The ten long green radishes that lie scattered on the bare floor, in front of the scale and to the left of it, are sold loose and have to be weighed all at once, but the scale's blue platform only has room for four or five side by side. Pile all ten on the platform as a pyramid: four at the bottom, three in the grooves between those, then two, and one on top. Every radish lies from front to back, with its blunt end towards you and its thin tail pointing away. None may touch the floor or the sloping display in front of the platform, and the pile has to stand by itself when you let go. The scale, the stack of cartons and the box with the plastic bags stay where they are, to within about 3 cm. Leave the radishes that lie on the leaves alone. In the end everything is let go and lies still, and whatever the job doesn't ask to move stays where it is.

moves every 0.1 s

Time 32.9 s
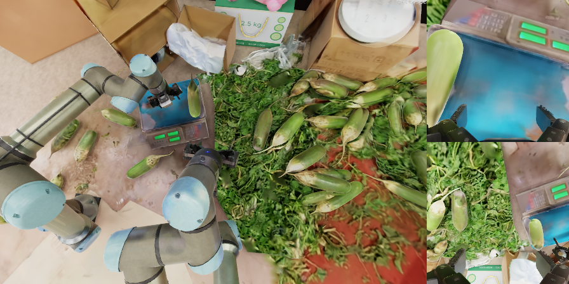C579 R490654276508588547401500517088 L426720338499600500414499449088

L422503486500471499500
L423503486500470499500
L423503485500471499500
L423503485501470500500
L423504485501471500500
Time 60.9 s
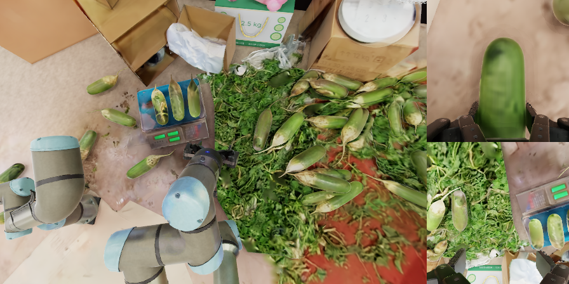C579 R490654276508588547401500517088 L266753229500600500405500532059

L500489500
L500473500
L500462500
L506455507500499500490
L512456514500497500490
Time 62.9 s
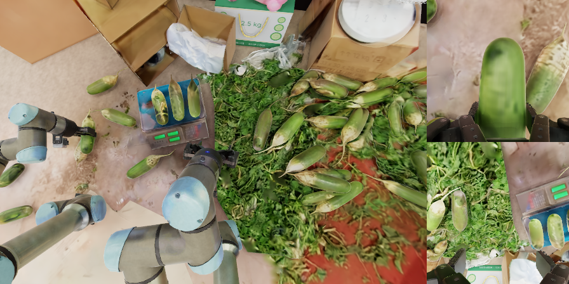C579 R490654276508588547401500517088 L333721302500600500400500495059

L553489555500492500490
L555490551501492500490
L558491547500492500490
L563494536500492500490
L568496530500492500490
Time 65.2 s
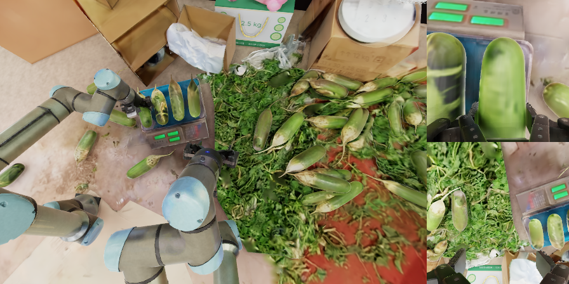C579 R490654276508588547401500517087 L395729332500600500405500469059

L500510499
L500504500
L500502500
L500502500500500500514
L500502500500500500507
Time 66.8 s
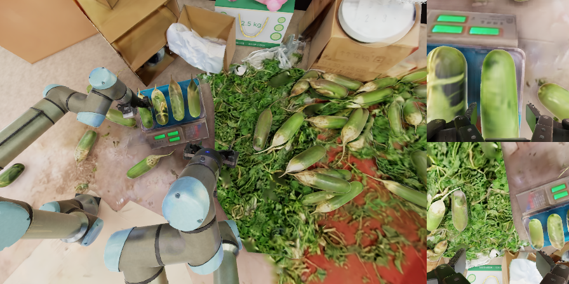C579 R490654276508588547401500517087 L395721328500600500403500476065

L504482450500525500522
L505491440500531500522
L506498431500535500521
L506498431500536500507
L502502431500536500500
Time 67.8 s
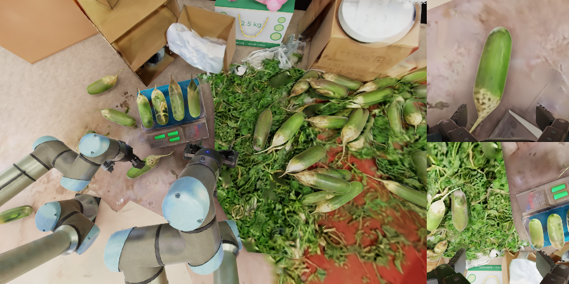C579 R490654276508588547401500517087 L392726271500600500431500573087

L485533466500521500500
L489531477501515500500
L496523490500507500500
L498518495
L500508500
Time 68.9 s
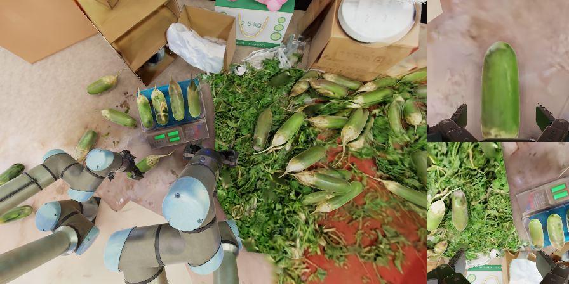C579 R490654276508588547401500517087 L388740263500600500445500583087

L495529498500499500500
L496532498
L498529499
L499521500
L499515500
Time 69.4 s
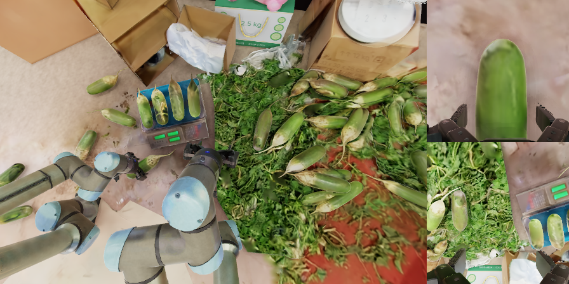C579 R490654276508588547401500517087 L387752263500600500444500583087

L500506500
L500502500
L500499500500500500460
L500498500500500500460
L500498501501500500460
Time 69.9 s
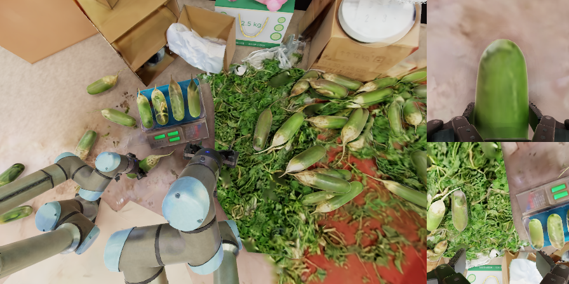C579 R490654276508588547401500517087 L387753262500600499444500583068

L501498501501500500474
L501499501501500500476
L500499500500500500476
L500499501500500500476
hold
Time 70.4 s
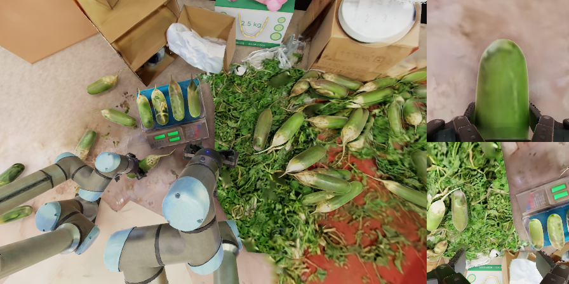C579 R490654276508588547401500517087 L387753263499600500444500583067

hold
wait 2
L500494500
L500489500
L500474500
L500464500
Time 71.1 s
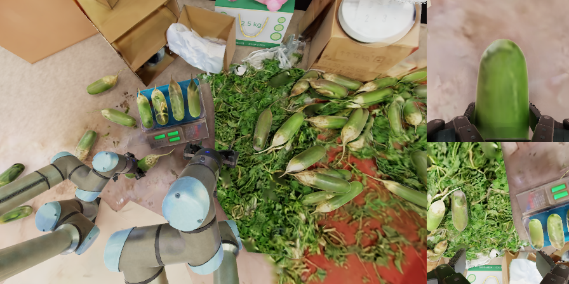C579 R490654276508588547401500517087 L387747263499600500444500583067

L505452506500497500490
L509449511500494500490
L518447524501489500490
L523449532501485500490
L530452542501481500490
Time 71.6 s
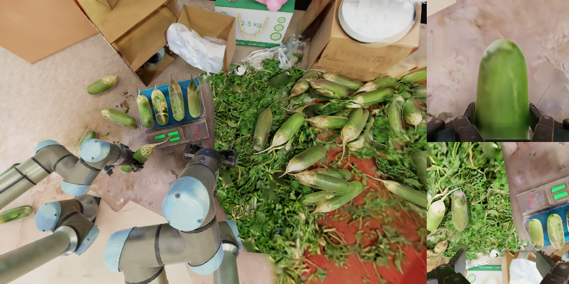C579 R490654276508588547401500517087 L394724272500600501432499574067

L532454544500479500490
L535458547501478500490
L535461548501478500490
L537472552501479500490
L539479554500479500490
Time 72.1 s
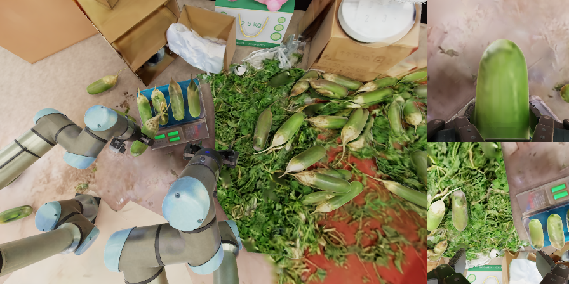C579 R490654276508588547401500517087 L410706295500600502411499547067

L542491557500478500490
L543496558501478500490
L543501559501478500490
L543501560501478500490
L543501560501478499490
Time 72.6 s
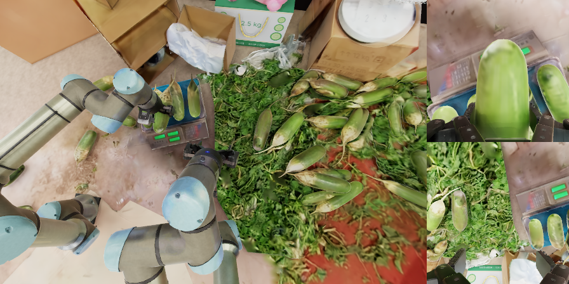C579 R490654276508588547401500517087 L429704322499600503401499513067

L543502560501478499490
L539502553501481499490
L535502548500483500490
L525501533500488500490
L517501523500491500490
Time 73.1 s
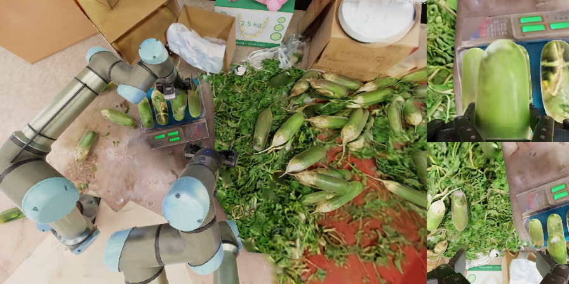C579 R490654276508588547401500517087 L445705344499600504401500486067

L507502509500496500490
L503501504
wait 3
L500506500
L500510500
L500521500
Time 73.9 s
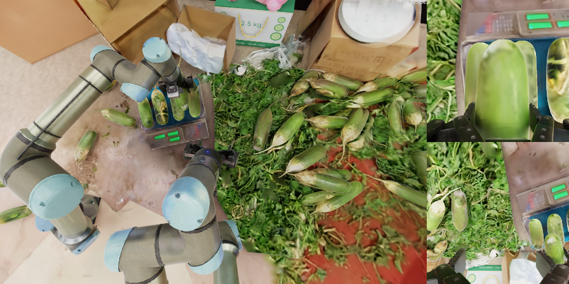C579 R490654276508588547401500517087 L446707346499600504401500484067

L499529499
L499531499
L499527500
L500517500
L500512500
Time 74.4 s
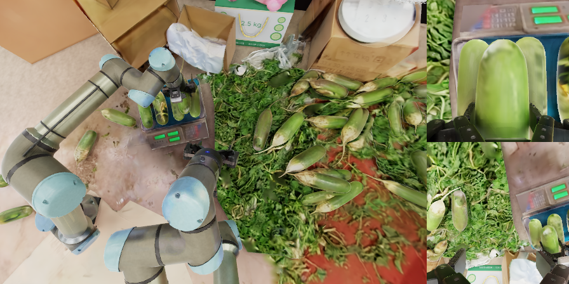C579 R490654276508588547401500517087 L446718345499600504401500484067

L500505500
L499503500
L499502500500500500514
L499502500500500500506
L499502500500500500506
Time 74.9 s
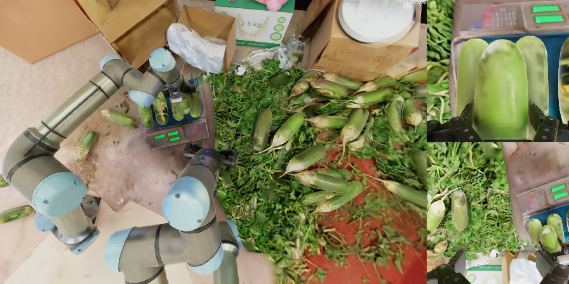C579 R490654276508588547401500517087 L446719346499600504401500484074

hold
hold
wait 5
L500494500
L500488500
L496476498500498500500
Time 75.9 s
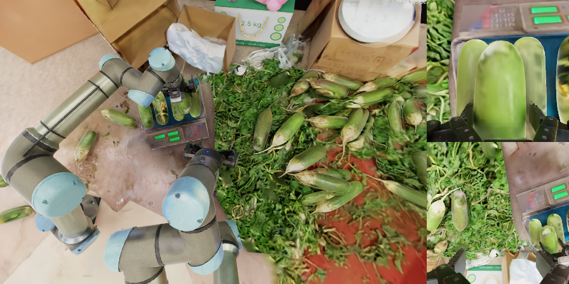C579 R490654276508588547401500517087 L445717345499600504401500484073

L493469497500496500500
L477471491500488500500
L465478487500481499500
L446494478500471499515
L438503475500467498515
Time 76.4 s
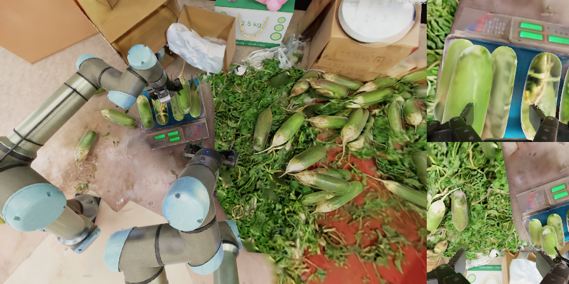C579 R490654276508588547401500517087 L431708339499600504409501457080

L430511472499463498514
L430510473500463498500
L430511472499463499500
L430512472500463499500
L429511473499463499500
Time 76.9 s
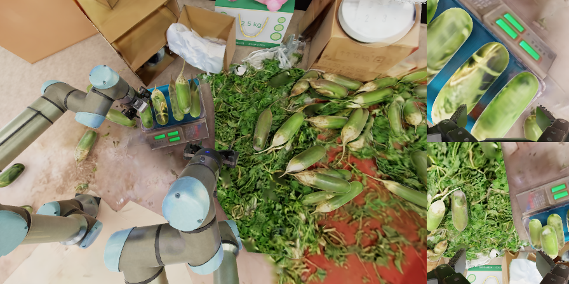C579 R490654276508588547401500517087 L398713326499600503448502414088

L430512472500462499500
L430511472500463499500
L430512472500463499500
L429512472500463499500
L430512472499462499500
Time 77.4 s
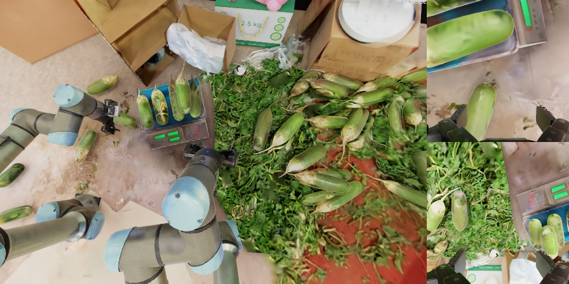C579 R490654276508588547401500517087 L366719313499600502505502400088

L430512472500462499500
L430511473499463499500
L430512472500463499500
L430512472499463499500
L430512472500462499500
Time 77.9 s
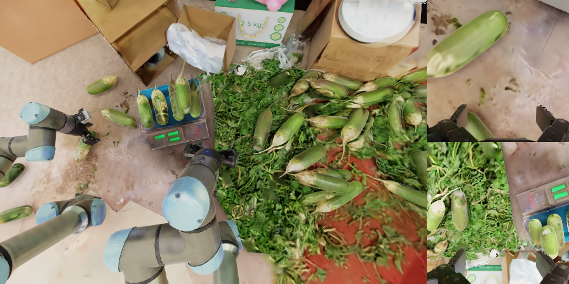C579 R490654276508588547401500517087 L334724300500600501560501420088

L430512473499463499500
L435515474500465500500
L440519476499468500500
L456523482500477500500
L468525487499483500500
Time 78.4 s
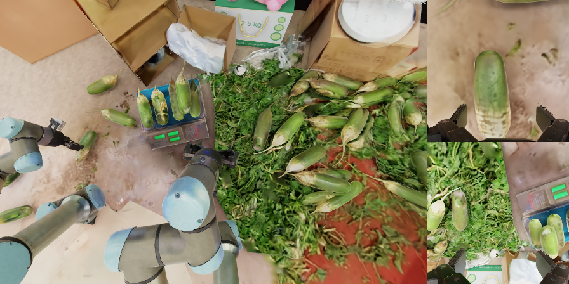C579 R490654276508588547401500517087 L308732290500600500591500458088

L486522494500492500500
L494518498500496500500
L500510500
L500504500
hold
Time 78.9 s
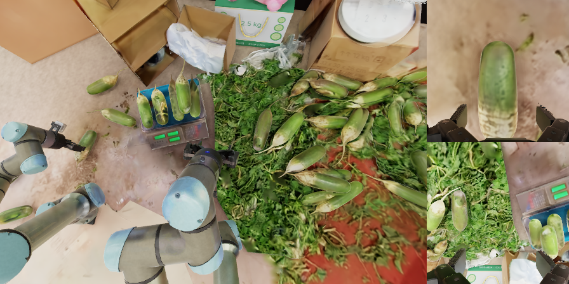C579 R490654276508588547401500517087 L305738288500600500593501463088

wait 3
L500505502
L500510503
L500521505500499500500
L500529505500498500500
L500532503
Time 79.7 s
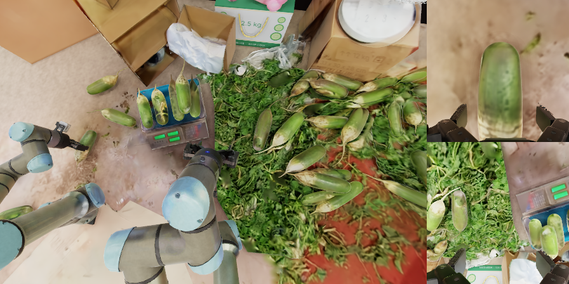C579 R490654276508588547401500517087 L305745290500600501593501464088

L500530501
L501521499
L500515499
L500505499
L500502500
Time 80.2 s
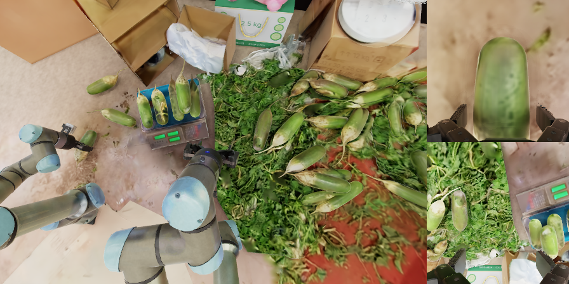C579 R490654276508588547401500517087 L305753290500600500593500464088

L500499500499500500460
L500499500499500500460
L500499500500500500460
L501500500500500500477
L501500500500500500477
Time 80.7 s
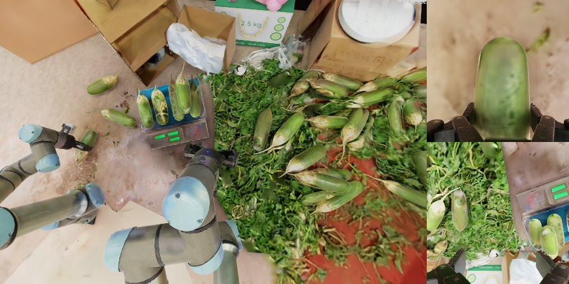C579 R490654276508588547401500517087 L305752290500600500593500464068

L500500500500500500477
hold
hold
hold
hold
L500494500
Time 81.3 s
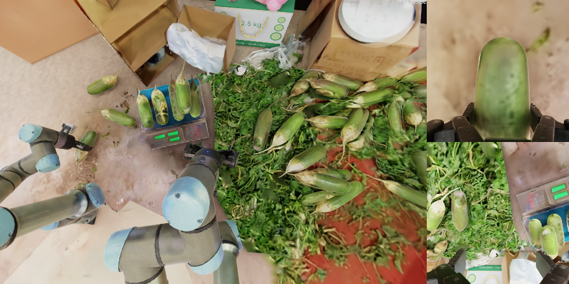C579 R490654276508588547401500517087 L305752290500600500593500464068

L500488500
L500473501
L501462501
L510453506500506500490
L520453509500513500490
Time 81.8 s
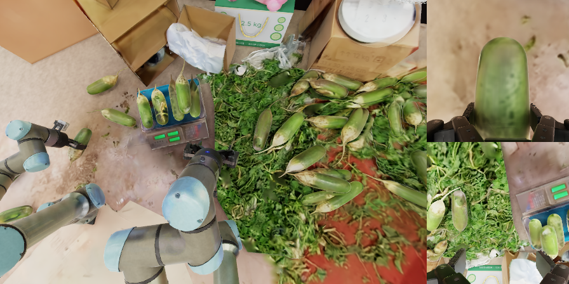C579 R490654276508588547401500517087 L307738291500600500592500461068

L539460518501525500490
L551467522501532500490
L564475528501539500490
L567478529500541501490
L571480531501543501490
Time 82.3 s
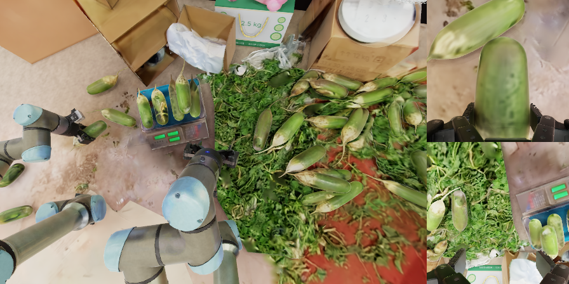C579 R490654276508588547401500517087 L332725302500600501558501419068

L571480530501543501490
L571480530501543501490
L571481530500543501490
L571480531500544501490
L570480531500544501490
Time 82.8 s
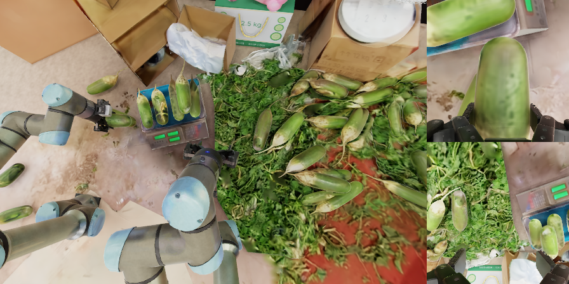C579 R490654276508588547401500517087 L364716316500600502493502400068

L571480530501544501490
L571481530501543502490
L571481530501543502490
L571481530500543502490
L571484529500543502490
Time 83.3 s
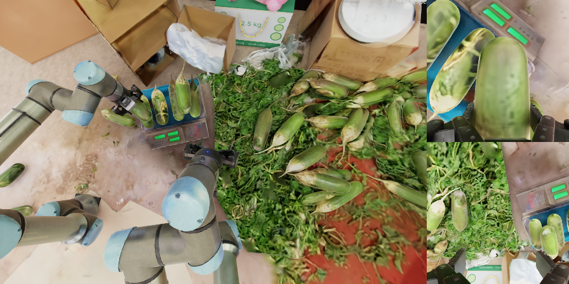C579 R490654276508588547401500517087 L397707330499600503431502428068

L572487528500543502490
L567492524500540502490
L560495521500535502490
L542499514500524501490
L529500510501517501490
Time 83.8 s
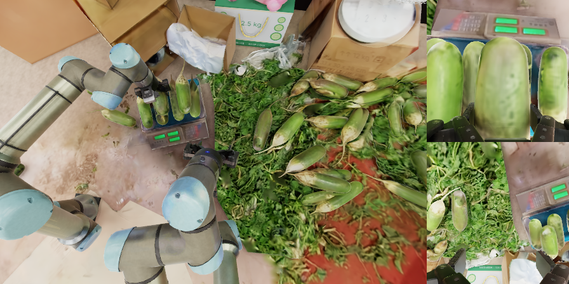C579 R490654276508588547401500517087 L423704340499600504404500473068

L512501504500508500490
L506500502500503500490
hold
hold
hold
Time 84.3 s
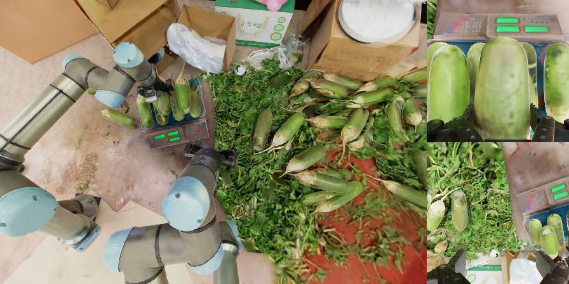C579 R490654276508588547401500517087 L425704341499600504403500478068

hold
L500504500
L500509500
L500521500
L500529500
L500530500
L500525500
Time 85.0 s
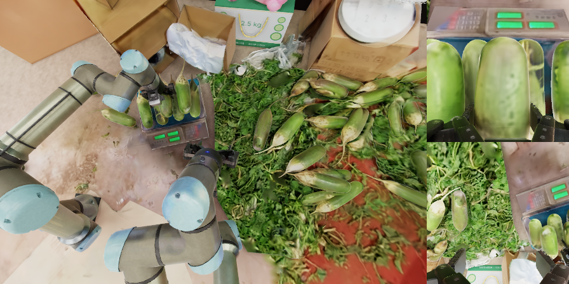C579 R490654276508588547401500517087 L425714341499600504403500478068

L500517500
L500511499
L500505499
L499503499
L500502500500501500514
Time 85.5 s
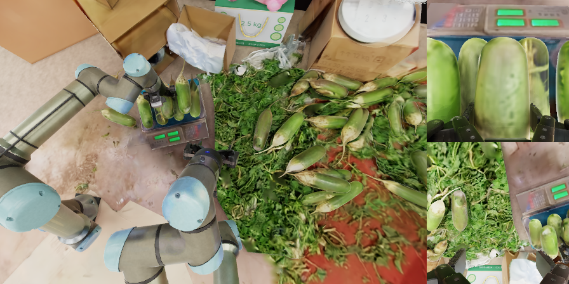C579 R490654276508588547401500517087 L425718341499600504403500478068

L500502500500501500506
L500501500500500500506
hold
hold
hold
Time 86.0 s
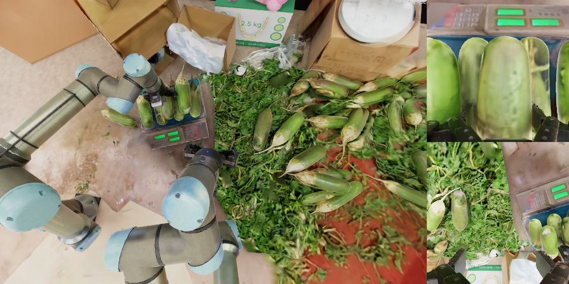C579 R490654276508588547401500517087 L425718341499600504403500478074

hold
L500495500
L500489500
L496476499
L492467497501498500500
L476468491501493500500
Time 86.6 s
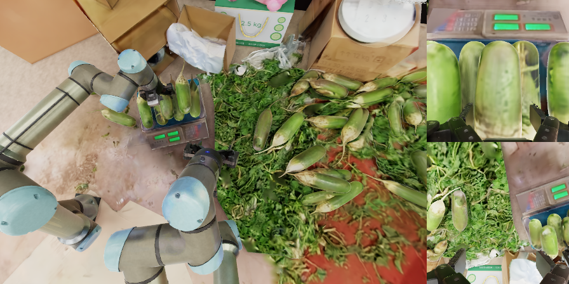C579 R490654276508588547401500517087 L423710340499600504403500476074

L463475486501489500500
L443489479500485499514
L435498475500483499514
L428505472500481499513
L429506472500481499500
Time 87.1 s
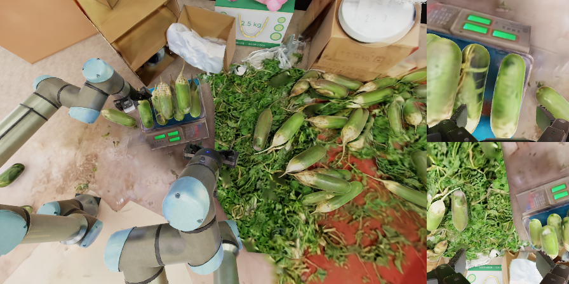C579 R490654276508588547401500517087 L396708329498600503412500453088

L428506472500481499500
L428506472500480499500
L427506472501480499500
L427506472501480499500
L428506472501481499500
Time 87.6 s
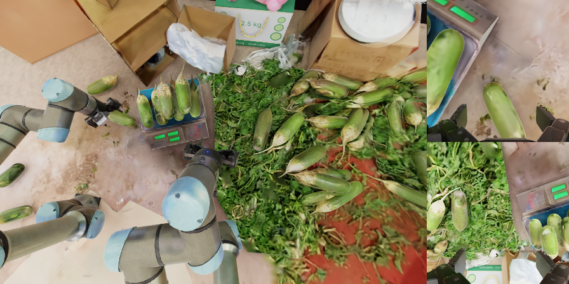C579 R490654276508588547401500517087 L363711316499600503430501428088

L428506472500481499500
L428507472500481499500
L428507472500480499500
L428507472500480499500
L428507472500481499500
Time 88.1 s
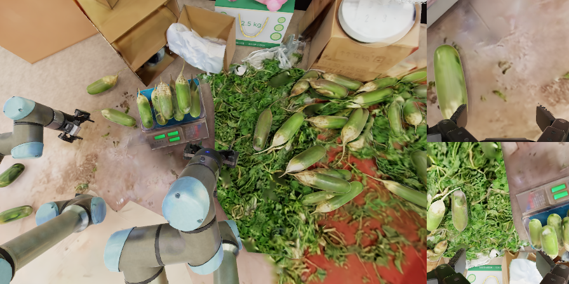C579 R490654276508588547401500517087 L330715303500600502456502410088

L427507472500481500500
L428507471500481500500
L427507471500480500500
L428507471500481499500
L427508472500481499500
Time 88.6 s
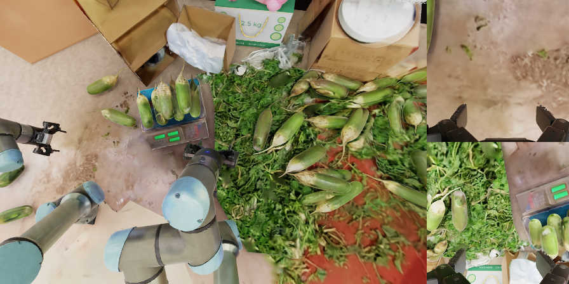C579 R490654276508588547401500517087 L297718289500600502485502401088

L428508472500481500500
L427508471500480500500
L427507471500480500500
L427507471500481500500
L428508472500481500500
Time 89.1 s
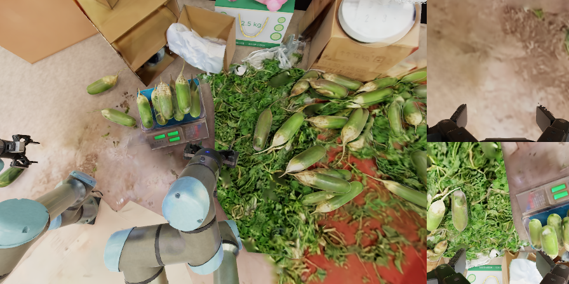C579 R490654276508588547401500517087 L264722276500600501515501401088

L426507472500481500500
L426507472499480500500
L426506472499481500500
L427507472500480500500
L426507472500481500500
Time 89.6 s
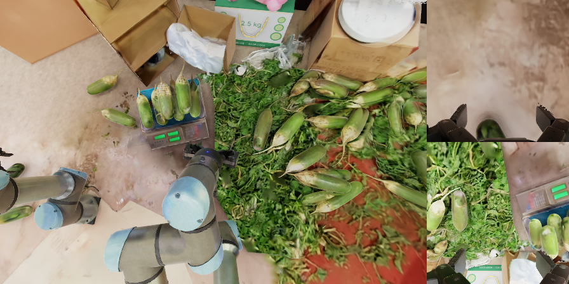C579 R490654276508588547401500517087 L231726262500600500545500411088

L426507472500480500500
L431510474499482500500
L436514475500483500500
L453520482500488500500
L465522486500491501500
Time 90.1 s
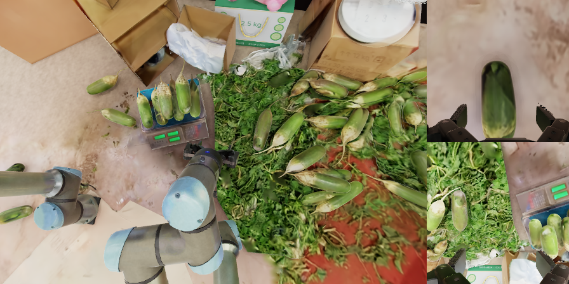C579 R490654276508588547401500517087 L204732251501600500566500425088

L484520494500496501500
L492516497
L499509500
L499504500
L499500500
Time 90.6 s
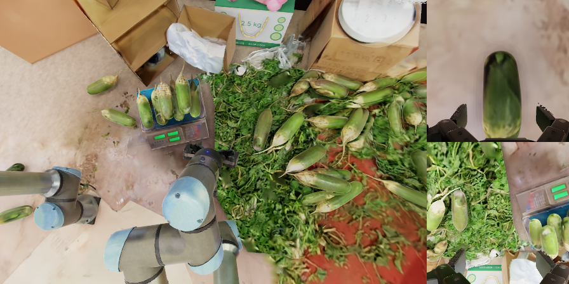C579 R490654276508588547401500517087 L201738250500600500567500426088

hold
L500504500
L500509499500498500500
L501521498
L501530496500497500500
L501533497
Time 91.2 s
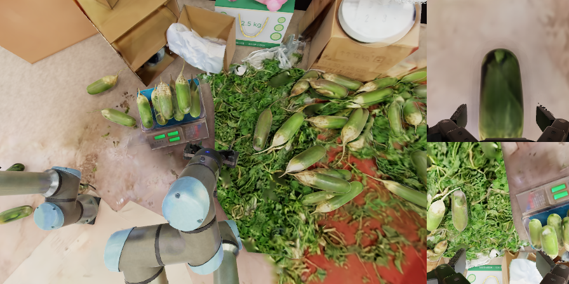C579 R490654276508588547401500517087 L201746249500600500569500428088

L500529498
L500520500
L500514500
L500506500
L500502500
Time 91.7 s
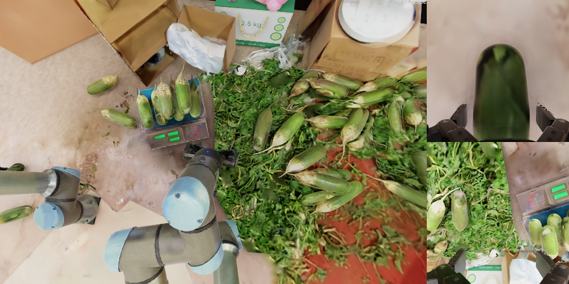C579 R490654276508588547401500517087 L201753249500600500570500428088

L500499500500500500460
L500498500500500500460
L500498500500500500460
L500498500500500500475
L499498500500500500475
